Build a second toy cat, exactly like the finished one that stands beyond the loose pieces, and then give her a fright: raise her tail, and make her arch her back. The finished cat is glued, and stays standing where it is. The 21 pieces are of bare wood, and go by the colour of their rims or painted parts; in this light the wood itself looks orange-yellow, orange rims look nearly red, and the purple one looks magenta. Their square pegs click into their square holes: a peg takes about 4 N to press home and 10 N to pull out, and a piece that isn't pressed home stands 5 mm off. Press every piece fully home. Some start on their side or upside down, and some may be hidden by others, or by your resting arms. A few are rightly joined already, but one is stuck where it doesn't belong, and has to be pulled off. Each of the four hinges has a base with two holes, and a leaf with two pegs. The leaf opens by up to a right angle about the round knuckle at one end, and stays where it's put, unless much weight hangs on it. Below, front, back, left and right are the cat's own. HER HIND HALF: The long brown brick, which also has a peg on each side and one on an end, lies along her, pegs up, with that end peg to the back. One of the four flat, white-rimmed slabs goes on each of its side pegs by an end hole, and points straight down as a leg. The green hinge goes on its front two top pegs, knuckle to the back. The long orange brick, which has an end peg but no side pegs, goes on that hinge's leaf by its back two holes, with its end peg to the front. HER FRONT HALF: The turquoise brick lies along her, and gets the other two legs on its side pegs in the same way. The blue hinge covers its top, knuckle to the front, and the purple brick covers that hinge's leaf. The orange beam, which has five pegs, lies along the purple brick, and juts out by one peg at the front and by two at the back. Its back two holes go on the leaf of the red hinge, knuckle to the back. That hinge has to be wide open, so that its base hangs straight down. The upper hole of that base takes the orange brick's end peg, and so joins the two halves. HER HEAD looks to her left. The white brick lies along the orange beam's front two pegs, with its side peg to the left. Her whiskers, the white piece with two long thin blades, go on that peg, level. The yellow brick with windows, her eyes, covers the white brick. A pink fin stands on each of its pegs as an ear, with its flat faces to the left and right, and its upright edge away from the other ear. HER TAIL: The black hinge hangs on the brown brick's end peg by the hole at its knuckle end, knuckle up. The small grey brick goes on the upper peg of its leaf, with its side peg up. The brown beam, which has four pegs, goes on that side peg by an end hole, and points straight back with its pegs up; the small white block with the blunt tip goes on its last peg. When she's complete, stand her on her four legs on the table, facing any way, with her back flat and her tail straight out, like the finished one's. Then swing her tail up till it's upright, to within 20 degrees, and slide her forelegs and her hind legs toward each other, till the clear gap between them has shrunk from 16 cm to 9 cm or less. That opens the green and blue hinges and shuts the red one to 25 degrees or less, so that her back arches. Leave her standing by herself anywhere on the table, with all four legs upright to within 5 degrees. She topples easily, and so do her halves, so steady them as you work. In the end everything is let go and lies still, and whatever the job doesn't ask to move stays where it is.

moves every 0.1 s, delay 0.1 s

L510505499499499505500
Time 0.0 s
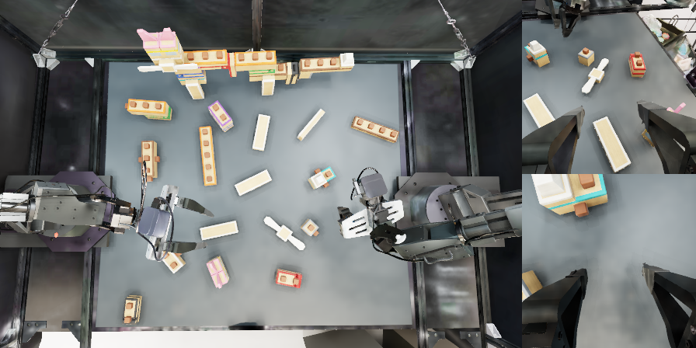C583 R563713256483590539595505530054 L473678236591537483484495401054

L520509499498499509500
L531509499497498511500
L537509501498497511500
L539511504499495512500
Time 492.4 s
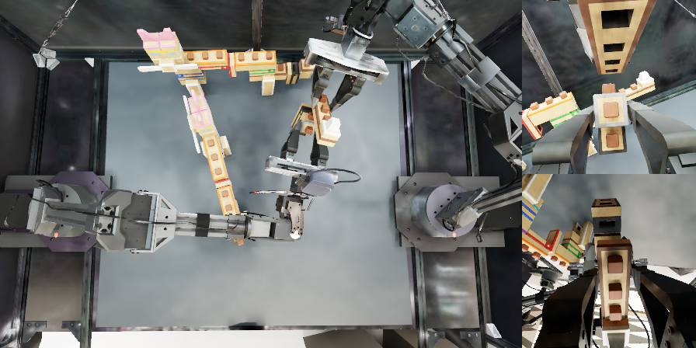C583 R534661297474582448597519482031 L532668292516490598596525487031

R494496496
R495495496
R496495497
R496496498
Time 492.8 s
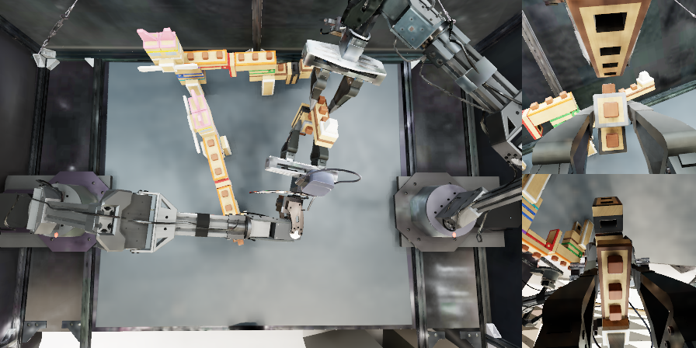C583 R534661296475581447597518482031 L532668292516490598596525487031

R497496499
R497495499
R497496498
R498498499
hold
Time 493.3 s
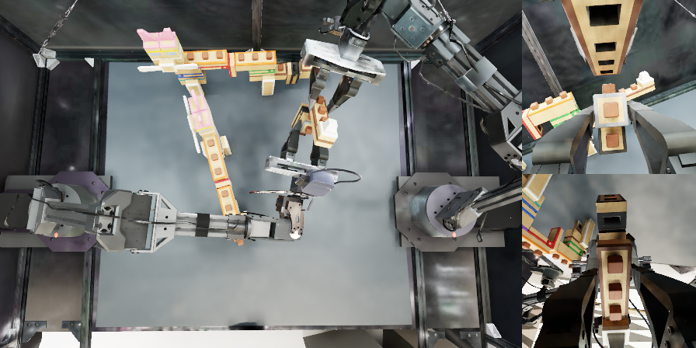C583 R533660296474581448597519483031 L532668292516490598596525487031

hold
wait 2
R501500499499499500490
R501501499498498500490
R501502498
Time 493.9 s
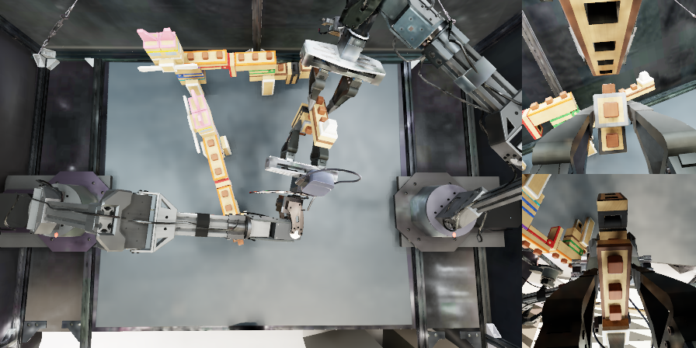C583 R533660296475581447597519483031 L532668292516490598596525487031

R500503499
R500503499
R500503498
R500504497
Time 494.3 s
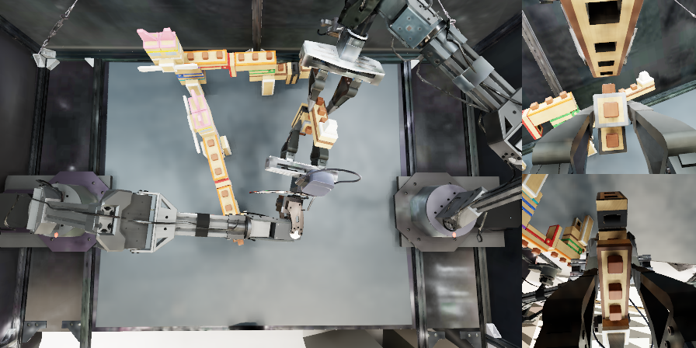C583 R533661296475580446597519484031 L532668292516490598596525487031

R500505496
R500505496
R501504497
R502503497
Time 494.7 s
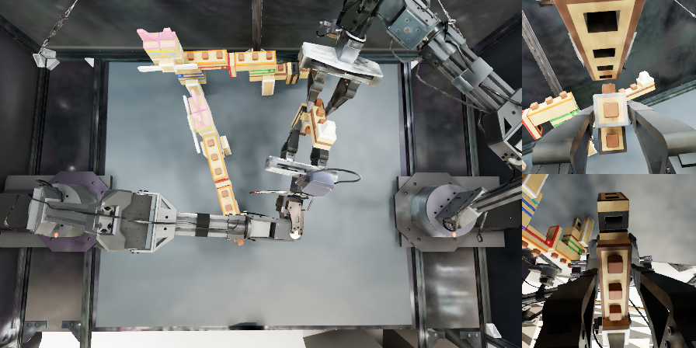C583 R532661295475580446597519484031 L532668292516490598596525487031

R502503497
R502502498
hold
hold
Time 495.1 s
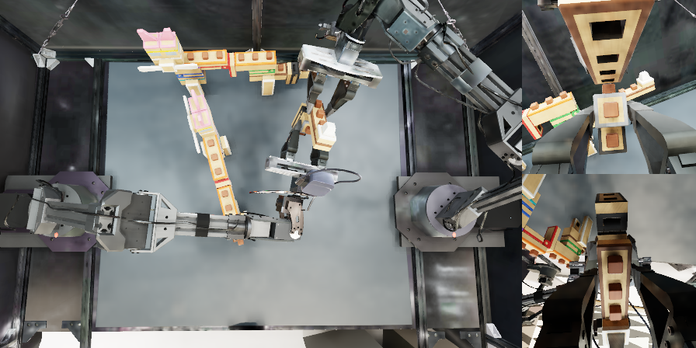C583 R533662295476580445597519484031 L532668292516490598596525487031

hold
hold
hold
hold
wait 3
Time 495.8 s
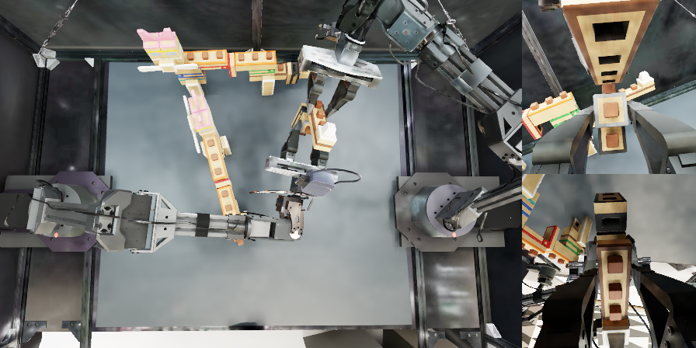C583 R533662294476580445597519484031 L532668292516490598596525487031

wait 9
R499501500
R499502499
R499502499
R499502498
R499503498
R499502499
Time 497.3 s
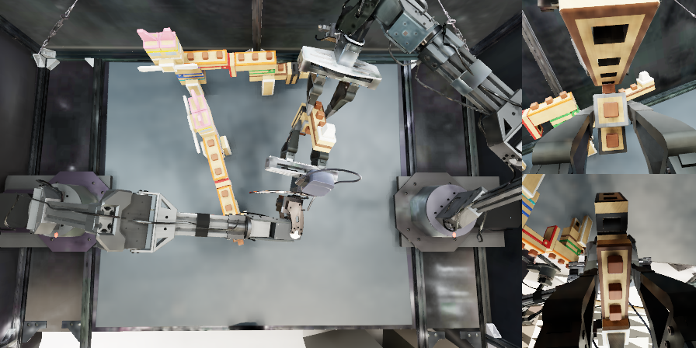C583 R532663294476580445597519484031 L532668292516490598596525487031

R499502498
R499503498
R499502498
hold
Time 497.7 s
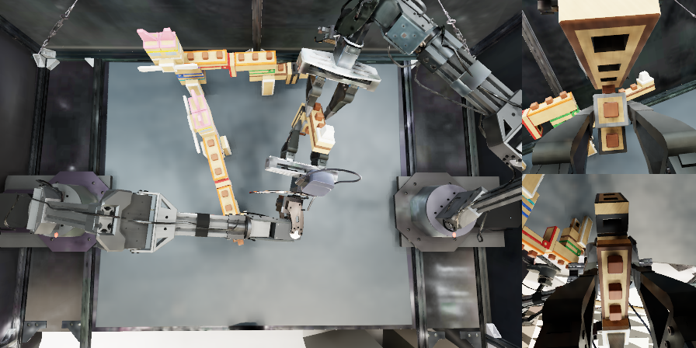C583 R532664294475580445597519484031 L532668292516490598596525487031

hold
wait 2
R499503499
R498504497
R498506496 L500498502
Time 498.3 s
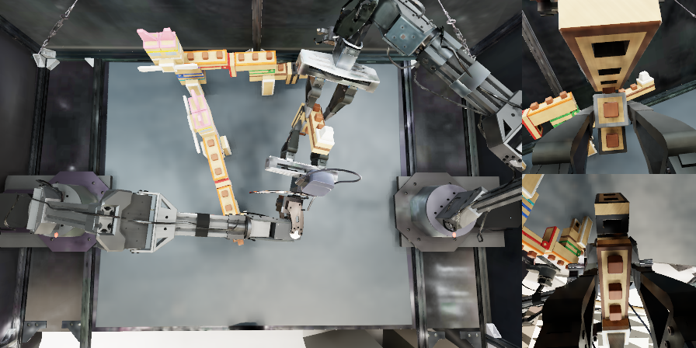C583 R532664293475580445597519484031 L532668292516490598596525487031

R499506496 L501496504
R498506496 L501496503
R498505496 L502494504
R497506496498499500490 L502492505
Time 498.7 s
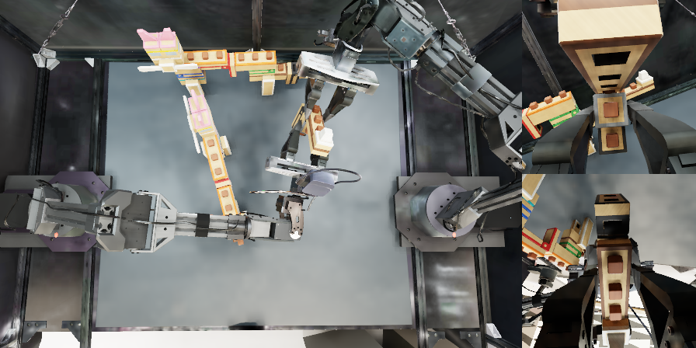C583 R532665293475580446597519483031 L532668292516491598596525486031

R497506495 L502491506
R497506495 L502489507
R497506496 L503488507
R497505495499498500490 L502488507
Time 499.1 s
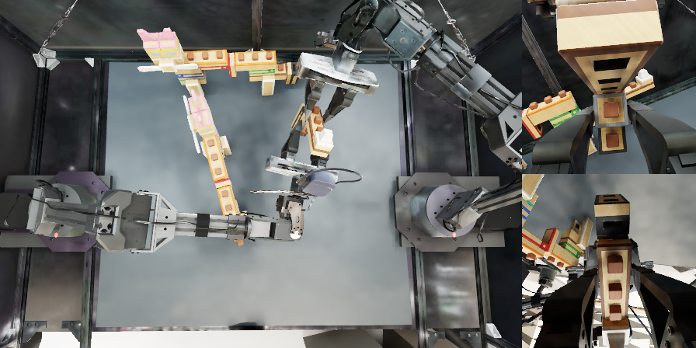C583 R532666293474580446597520483031 L532668292517492598595526486031

R496504495499498501490 L502488507
R496505496499500499490 L501489507
R496504496498502498490 L501489507
R496504497498501498490 L501490506
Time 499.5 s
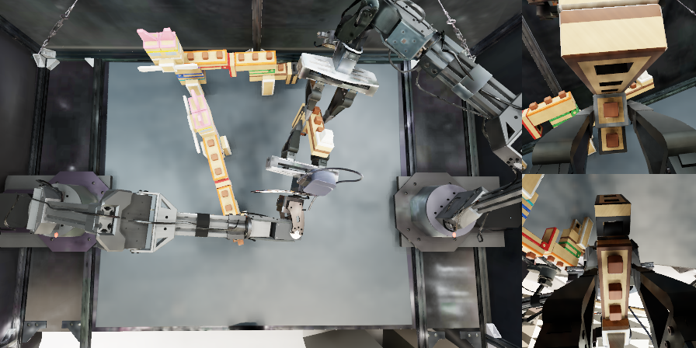C583 R532666292474580446597520484031 L532668292516492598596526486031

R497503497 L500492505
R497503497 L500493505
R497502498 L500494504
R498502498 L500495503
R497501499 L499496502
R497501500499500499490 L499497502
R497501500 L498498502
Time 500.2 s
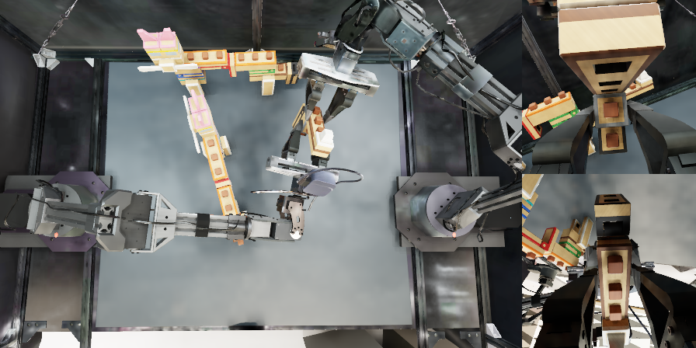C583 R532665292474580446597520483031 L532668292517491598596526486031

R498501501500499500490 L498500501
R498501501 L498502500
R498500501 L498502500
R498501501 L498502500
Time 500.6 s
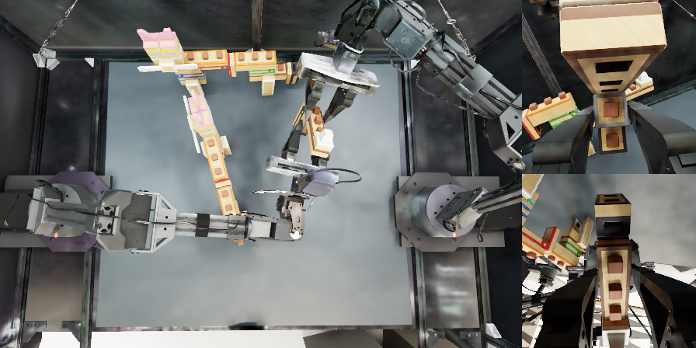C583 R532665292474580446597520483031 L532668292516491598596525486031

R499501501 L498502500
R499502501 L498502500
R499501501 L498502500
L499502500
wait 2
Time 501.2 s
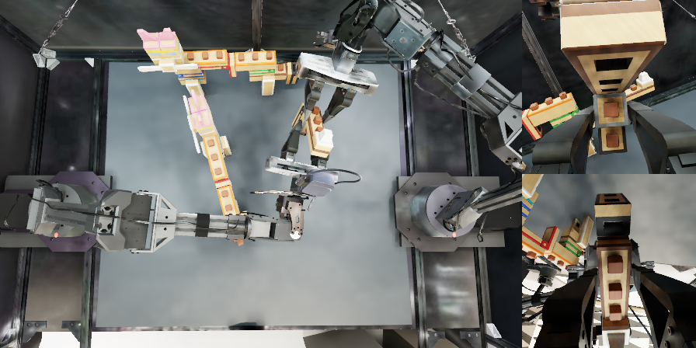C583 R532665292475580445597520484031 L532668292516490598596525487031

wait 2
L500500500500500500519
L500500500500500500519
L500501500500499500516
R500500502
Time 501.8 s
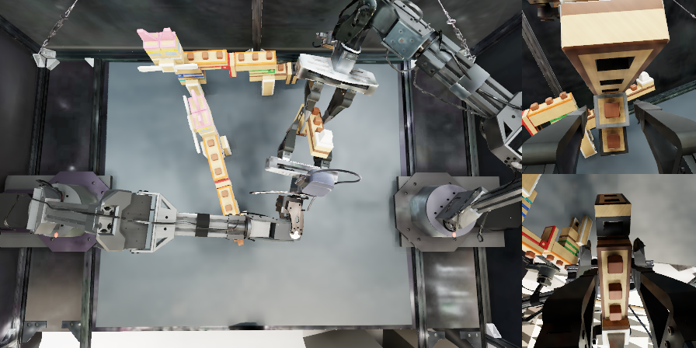C583 R532665292475580445597519484031 L532668292516490598596525487046

R500501502
R500500502
R500501502
L500501494499501500500
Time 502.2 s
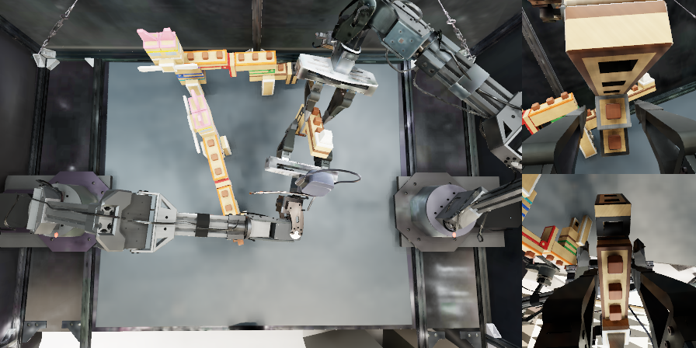C583 R532665292475580445597519484031 L532667292516490598596525487048

L499502488500502500500
L498501483
L498499479500503499500
L499497482500503499500
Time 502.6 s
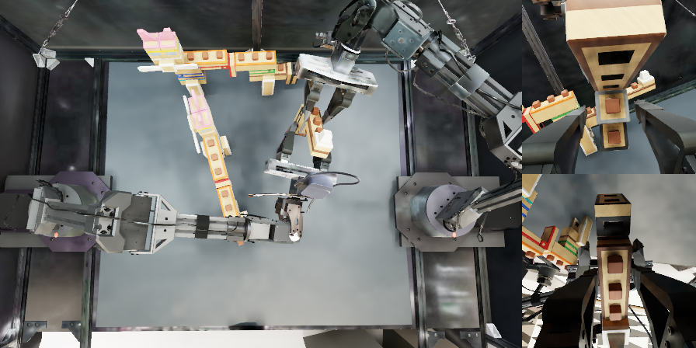C583 R532665292475580445597519484031 L531668290516490598596525487048

L498497482500504499500
L497496483500504499500
L497496480501504499500
L497496478501504499500
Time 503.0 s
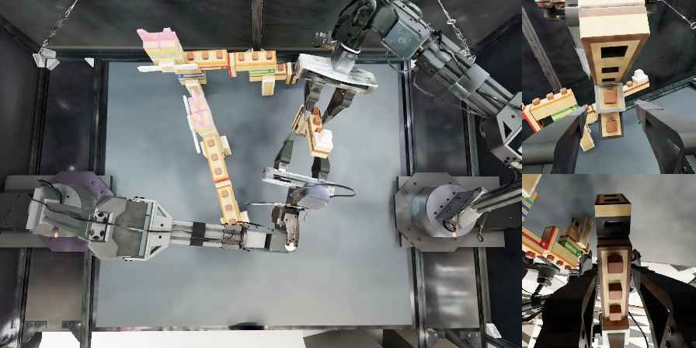C583 R532665292475580445597519484031 L531668285519490598596524484048

L497496479501504499500
L496495480501505499500
L495495481501505498500
L495494480501506498500
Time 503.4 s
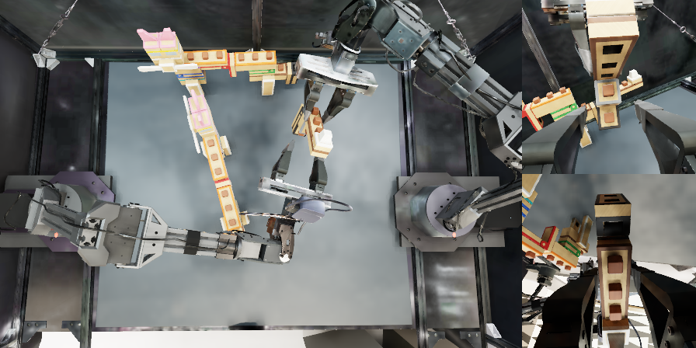C583 R531665292475580445597519484031 L529667279523489597595523480048

L495495479501506498500
L495495479501506499500
L496496482501505499500
L495496483500505499500
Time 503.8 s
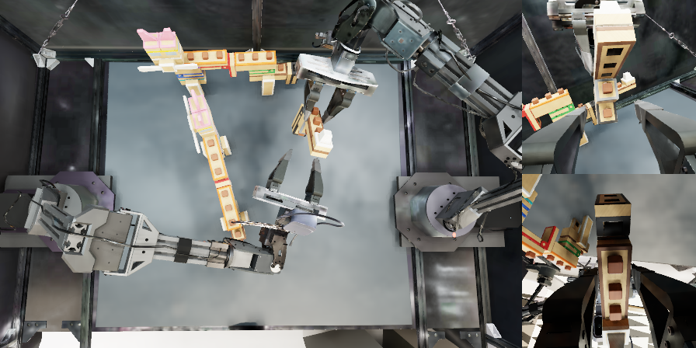C583 R531665292475580445597519484031 L528665273528488595594521475048

L494496482500506499500
L494495481501507498500
L494496479501507498500
L494497480501507499500
